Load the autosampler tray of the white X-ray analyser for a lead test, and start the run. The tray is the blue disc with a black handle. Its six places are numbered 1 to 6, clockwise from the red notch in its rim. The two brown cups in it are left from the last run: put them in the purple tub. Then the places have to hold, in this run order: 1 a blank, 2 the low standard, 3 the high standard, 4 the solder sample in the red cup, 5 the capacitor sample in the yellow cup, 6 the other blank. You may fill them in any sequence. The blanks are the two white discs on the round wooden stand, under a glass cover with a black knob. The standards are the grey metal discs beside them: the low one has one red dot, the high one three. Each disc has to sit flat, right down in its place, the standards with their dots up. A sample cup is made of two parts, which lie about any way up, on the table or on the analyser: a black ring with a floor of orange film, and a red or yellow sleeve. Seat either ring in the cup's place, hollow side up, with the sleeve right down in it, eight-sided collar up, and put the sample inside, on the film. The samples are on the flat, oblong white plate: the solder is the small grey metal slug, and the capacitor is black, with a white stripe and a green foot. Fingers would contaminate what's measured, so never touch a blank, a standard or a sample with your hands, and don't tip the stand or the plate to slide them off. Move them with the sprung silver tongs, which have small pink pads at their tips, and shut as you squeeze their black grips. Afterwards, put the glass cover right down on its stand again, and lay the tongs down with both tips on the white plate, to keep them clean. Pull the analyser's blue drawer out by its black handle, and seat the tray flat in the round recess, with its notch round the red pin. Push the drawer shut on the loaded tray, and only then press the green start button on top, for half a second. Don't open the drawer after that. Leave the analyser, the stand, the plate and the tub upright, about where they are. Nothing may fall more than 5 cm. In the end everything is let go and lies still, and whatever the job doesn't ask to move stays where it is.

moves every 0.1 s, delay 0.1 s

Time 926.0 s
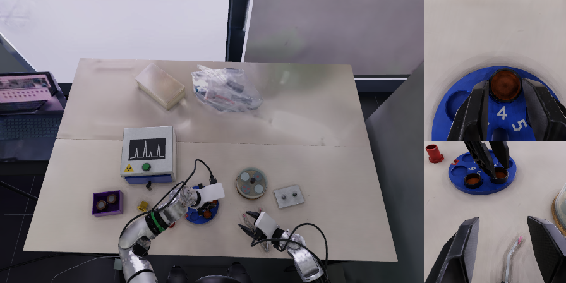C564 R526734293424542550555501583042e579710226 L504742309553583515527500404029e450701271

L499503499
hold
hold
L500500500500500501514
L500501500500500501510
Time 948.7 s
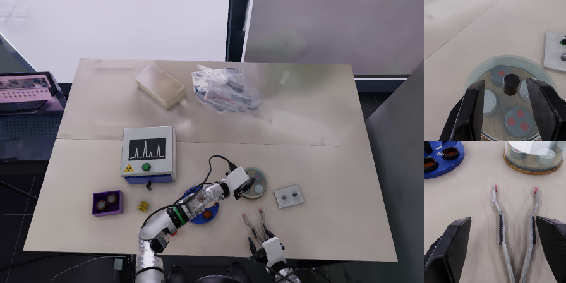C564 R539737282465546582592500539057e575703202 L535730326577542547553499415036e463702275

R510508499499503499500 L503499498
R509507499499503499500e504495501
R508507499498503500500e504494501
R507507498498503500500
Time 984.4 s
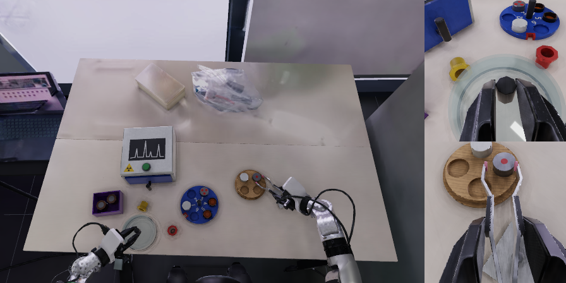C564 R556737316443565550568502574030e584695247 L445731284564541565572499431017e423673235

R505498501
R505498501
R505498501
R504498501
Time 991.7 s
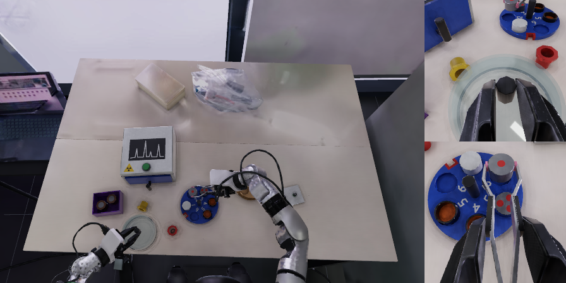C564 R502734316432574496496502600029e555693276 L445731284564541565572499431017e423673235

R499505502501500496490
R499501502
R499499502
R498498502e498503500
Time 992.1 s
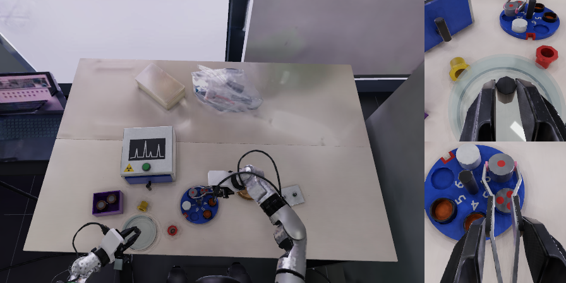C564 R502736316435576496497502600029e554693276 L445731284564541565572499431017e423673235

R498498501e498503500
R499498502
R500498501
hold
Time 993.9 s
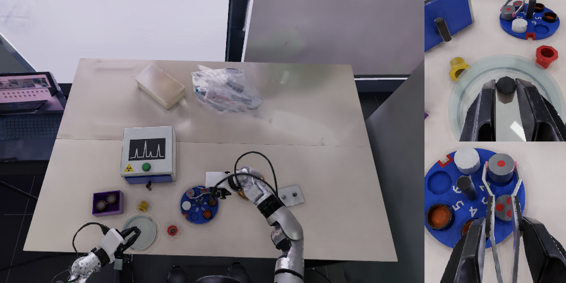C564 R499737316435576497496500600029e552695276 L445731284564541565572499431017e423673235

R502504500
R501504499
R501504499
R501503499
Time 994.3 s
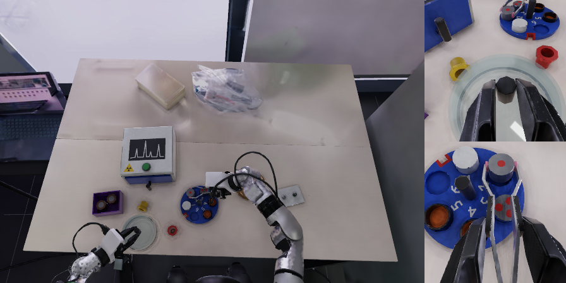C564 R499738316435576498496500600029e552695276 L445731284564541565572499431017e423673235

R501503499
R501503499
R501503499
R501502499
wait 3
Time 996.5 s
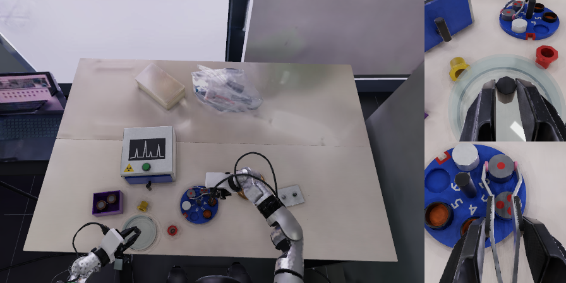C564 R500738316435576498497500600030e553696276 L445731284564541565572499431017e423673235

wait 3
R504491500
R508483500500500502500
R507465499499499508500
R503453499499499514500
R499442498499500519500
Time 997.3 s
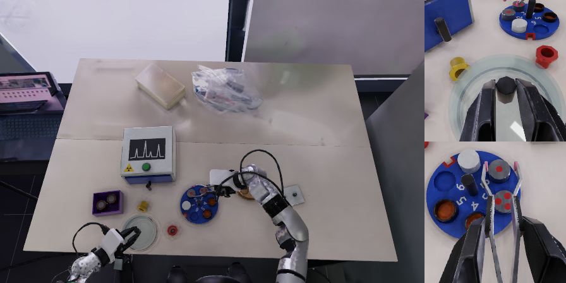C564 R503728317430571498497500600030e557693275 L445731284564541565572499431017e423673235

R498438498499500522500
R508443498499503522500
R517450500500506522500
R529471500500510517500
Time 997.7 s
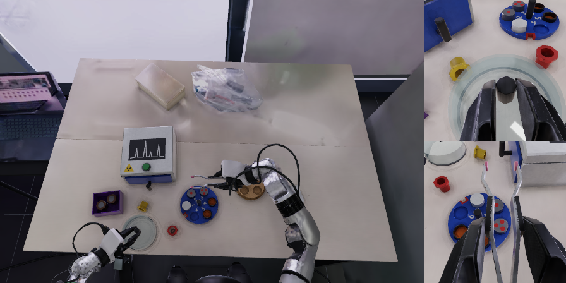C564 R505711317416554500500499600030e562690273 L445731284564541565572499431017e423673235

R533488500500513512500
R533497501501513508500
R532502501501512506500
R534507502501512504500
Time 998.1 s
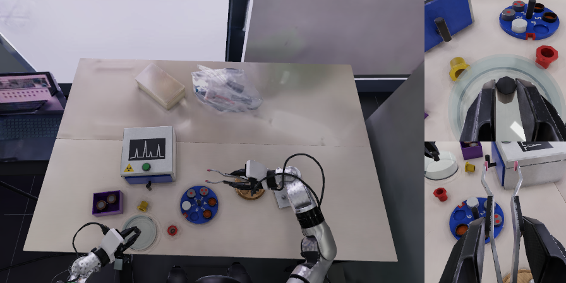C564 R517708317411543514516501599030e572693266 L445731284564541565572499431017e423673235

R536510502501513503500
R523506502502509502500
R524506502502509502500
R530509503501511502500
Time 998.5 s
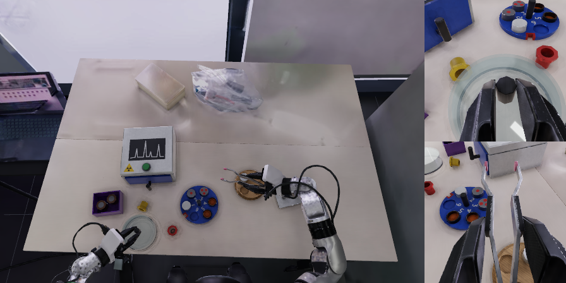C564 R528712317413541526529501596030e577696258 L445731284564541565572499431017e423673235

R539514503500513502500
R526508503501509501500
R526511503500509499500
R530517502499511497500
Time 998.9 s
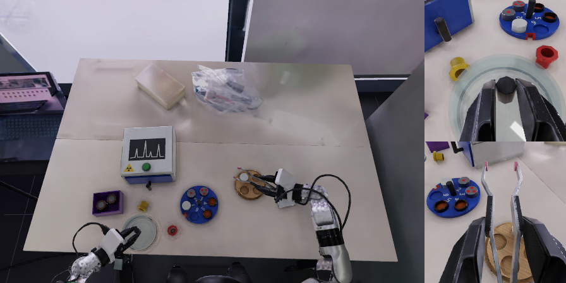C564 R538716317416540537540501592030e580697253 L445731284564541565572499431017e423673235

R537523502497513496500
R526515502499509497500
R518518502497506493500
R514523500494505489500
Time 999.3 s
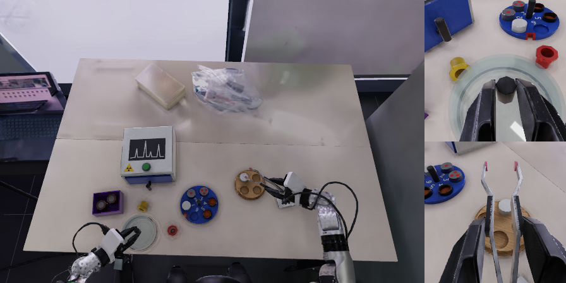C564 R546722318422543545550501586030e582698250 L445731284564541565572499431017e423673235

R513528499492504488500
R509521498494503492500e499503500
R505517499495502493500
R502516500496501494500
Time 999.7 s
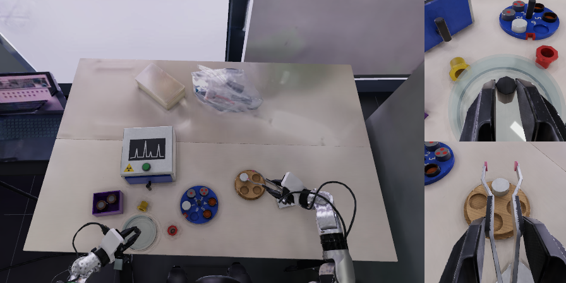C564 R549728318429554544553501585030e581698250 L445731284564541565572499431017e423673235

R501516500496501494500
R500516499496501495500
R502515499496501495500
R501513499496501495500
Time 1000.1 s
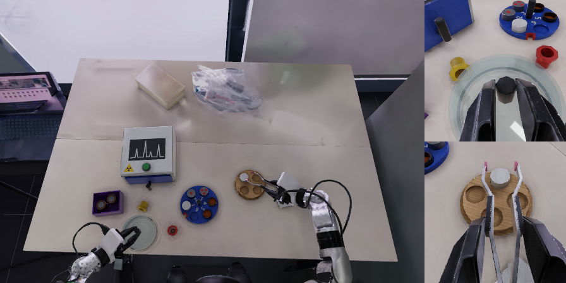C564 R548732319432559543554501584030e580698252 L445731284564541565572499431017e423673235

R501513500496501495500
R501513499496501496500
R502510499497500497500
R503508498
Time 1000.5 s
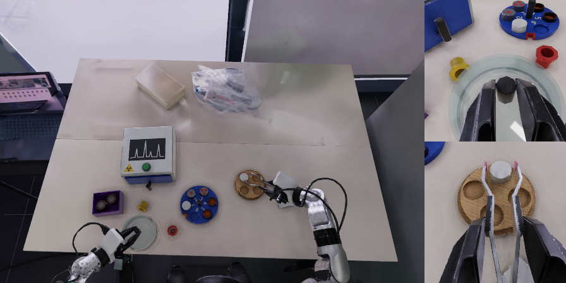C564 R548735319434563541554501584030e579699253 L445731284564541565572499431017e423673235

R503506498
R502505498
R502504498
R502504498
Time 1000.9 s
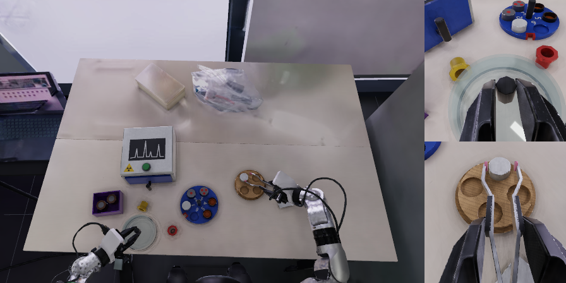C564 R548736319435564541554501584030e579699254 L445731284564541565572499431017e423673235

R502503498
R502503498
R501502499
hold
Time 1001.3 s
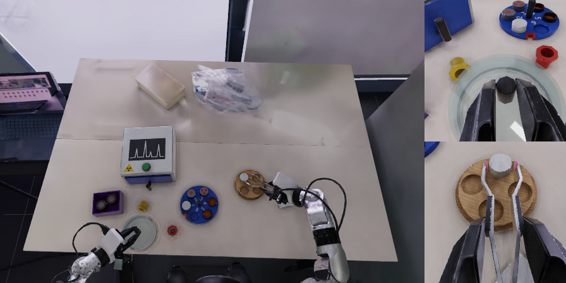C564 R548736319435565540554502584030e579699254 L445731284564541565572499431017e423673235

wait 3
R498503501
R495506503
R494508504501500500500
R495505503
R496503504
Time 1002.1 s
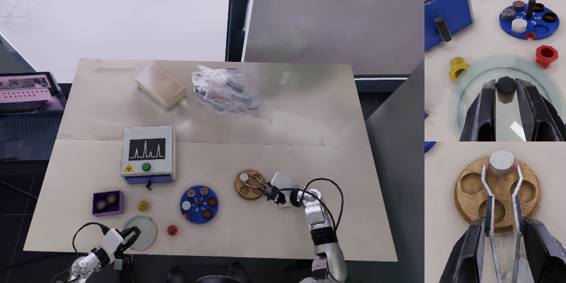C564 R547739319435565540554502584030e578700254 L445731284564541565572499431017e423673235

R494504504
R493504504
R494503505
R496502504
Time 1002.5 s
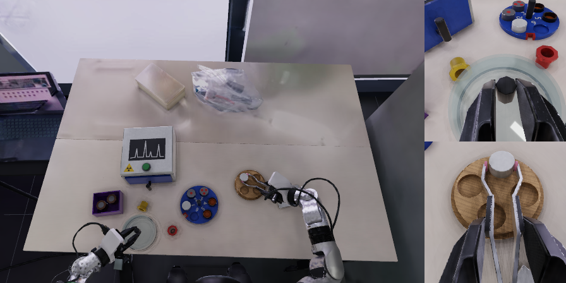C564 R545740320436565540554502584030e577701255 L445731284564541565572499431017e423673235

R497500502
hold
R498499501
hold
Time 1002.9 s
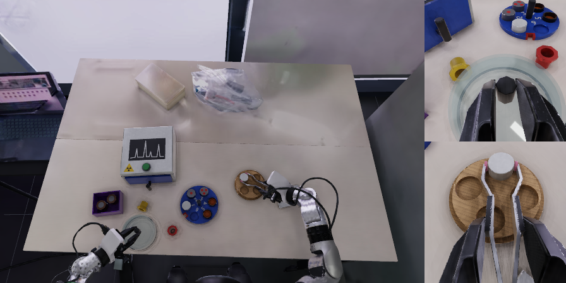C564 R545741321436565540554501584030e576701256 L445731284564541565572499431017e423673235

hold
R499499501500500500490
hold
R499500500500500500492
R500500500500500500492
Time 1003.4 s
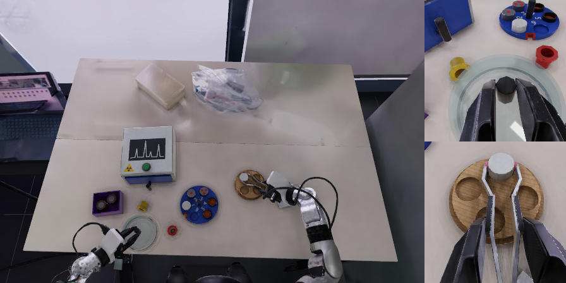C564 R545740321436565540554501584029e576701256 L445731284564541565572499431017e423673235

R500500500500500500492
R499498500
R500495500
R500491500
R500487501
R499481500
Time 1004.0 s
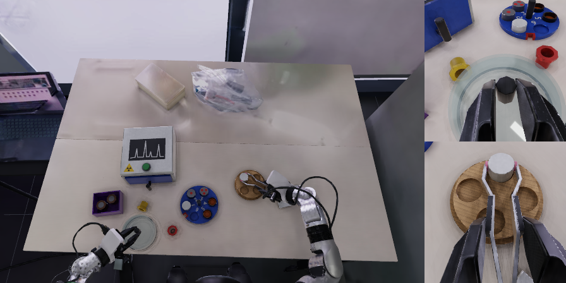C564 R545739321436566540554501584029e577701256 L445731284564541565572499431017e423673235

R498477499
R486477491501496501490
R475480483501492502490
R476485484501492502490
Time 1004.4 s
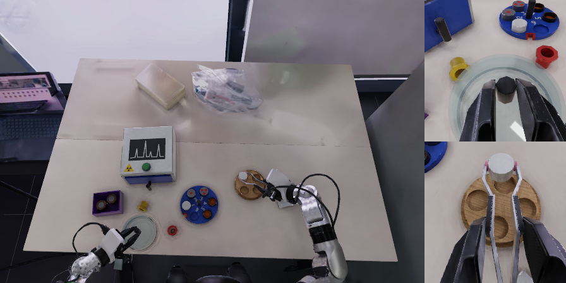C564 R542733319435566538551501586029e578698256 L445731284564541565572499431017e423673235

R476489482500493502490
R473490479500492502490
R471491478501491502490
R470491477501491502490
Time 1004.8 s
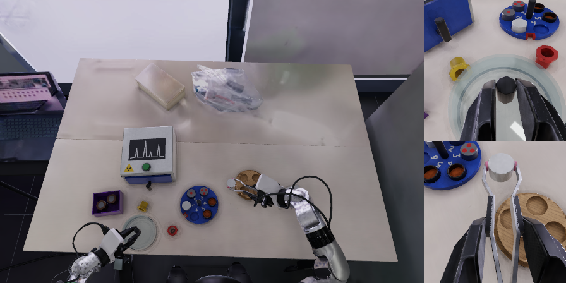C564 R532729313430564531542501591029e579698255 L445731284564541565572499431017e423673235

R469492477500491502490
R468493476500490502490
R468494476500490501490
R467495475500489500490
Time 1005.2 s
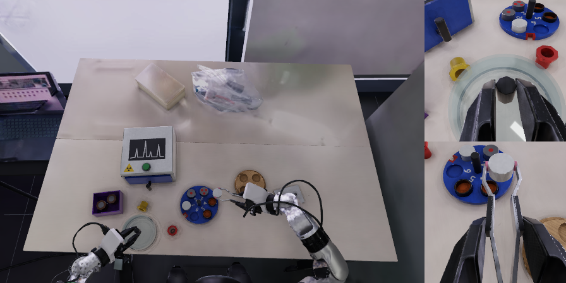C564 R521726305426563524531501595029e578698255 L445731284564541565572499431017e423673235

R468496475499490500490
R471504476498491497490
R475509479498492494490
R479512482498493493490
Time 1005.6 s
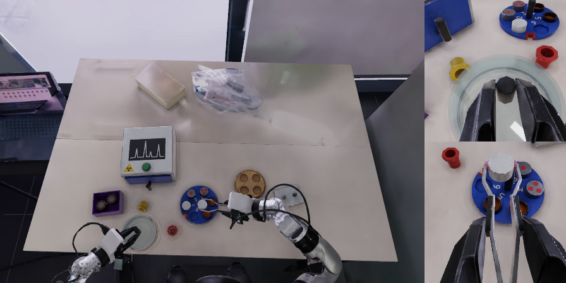C564 R510725298424564515519500598029e575699259 L445731284564541565572499431017e423673235

R488510487498496494490
R494513493498498494490
R498514497498499494490
R498515499499500495490
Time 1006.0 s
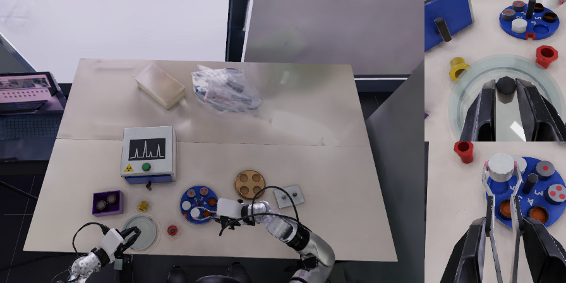C564 R505728293429569509513501599029e572700263 L445731284564541565572499431017e423673235

R500514501499501495490
R499511501499501496490
R500510501499501496490
R500510501500500496490
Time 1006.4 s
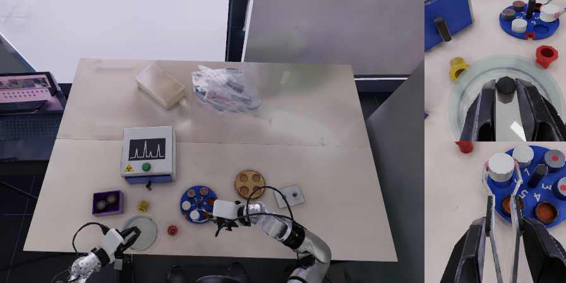C564 R504733293432573508513501599029e570700264 L445731284564541565572499431017e423673235

R499510501500500496490
R499507501
R500504501
R501502501
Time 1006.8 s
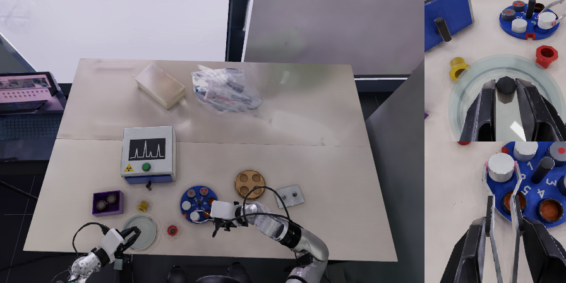C564 R504735293435576507513501599029e569701265 L445731284564541565572499431017e423673235

hold
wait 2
R499503501
R498506502502500500490
R498506501
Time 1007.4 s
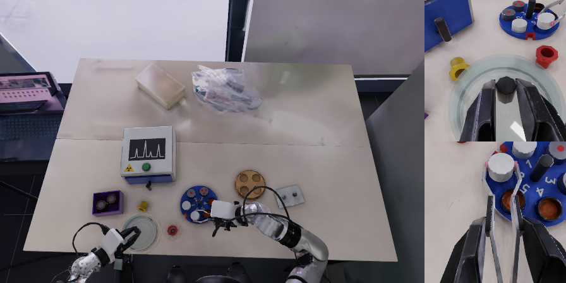C564 R504736294436576508513501599029e569701265 L445731284564541565572499431017e423673235

R496505500
R495505500
R496504500
R498502500
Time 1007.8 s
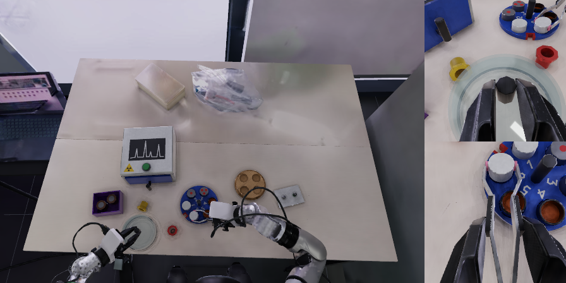C564 R503738294436576509513499599029e568702265 L445731284564541565572499431017e423673235

hold
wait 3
R500500500499500500509 L500491500
L500482500
L508472504
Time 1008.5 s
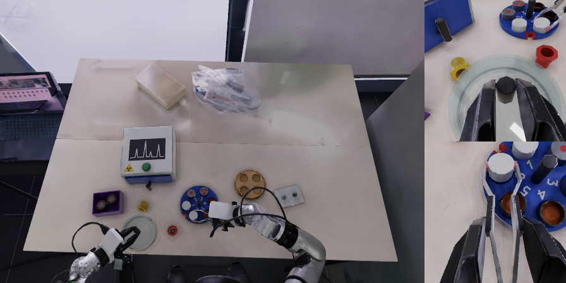C564 R503738294436576509513499599030e568702265 L445729284563542565572499430017e424671235

L516469507500500499490
L518474507
R503495499 L524483512500501498490
R506490499 L531490516
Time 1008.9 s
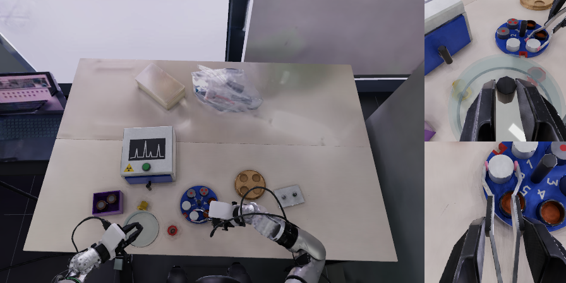C564 R503738294436576509513500599030e568702265 L450720286564543564571499429017e428661238

R508486499 L536493517499503500490
R514486500501503501500 L540497516499504501490
R520488500501507501500 L540499517499504501490
R523490499501508501500 L540499517500505501490
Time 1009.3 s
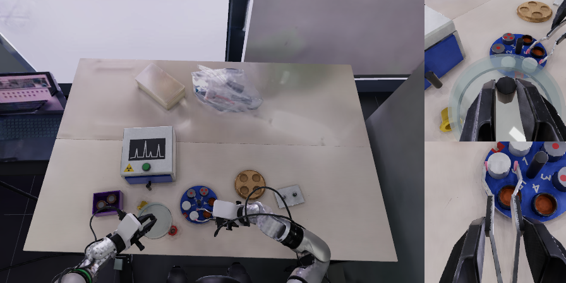C564 R507734294436576510516499599030e571700263 L461718292565543563570499428017e429660238

R527493500501510501500 L540498518500505501490
R531495501501513502500 L541498519500505502490
R533497501501514502500 L540497518500505502490
R533496502502513502500 L539496518501505503490
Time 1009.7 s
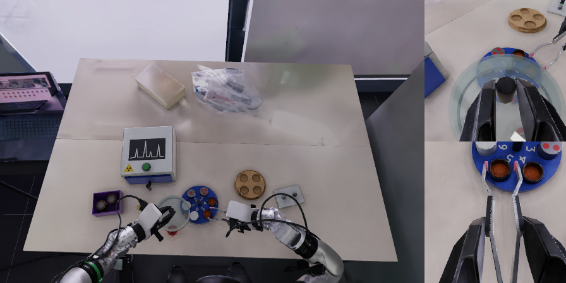C564 R518734293438576519529500596030e577699256 L475718297568544559567496426017e426667239

R533496503502513502500 L537497518501504505490
R532496503502513502500 L535500517500504506490e504540531
R532495503502514502500 L533506514498503506490e511530536
R533495503503514502500 L533510513497503505490
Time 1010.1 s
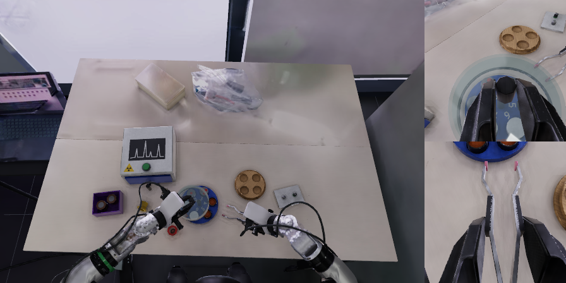C564 R530734293441575529545501589030e583698245 L490715304570543557563499422017e425686245

R534496503503513501500 L533507515498502503490
R534496504503513501500 L532503518499502503490
R535496505503514501500 L533501519500502503490
R536496504502514501500 L534500519500502502490
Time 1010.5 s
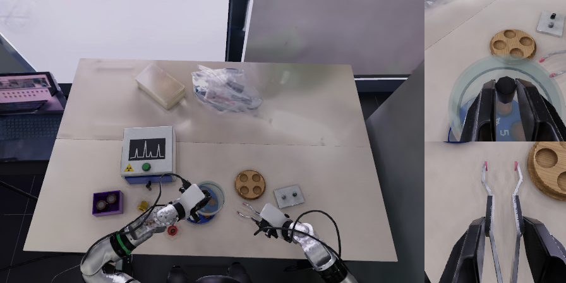C564 R541734292446574539559501580030e586696235 L502718309571547552560498420017e432694258

R537496505502514501500 L534499519501502502490
R537496504502514501500e500500480 L534497521502502502490
R537497503502514501500 L534495522502502502490
R538497504503514500500 L535495522502502502490
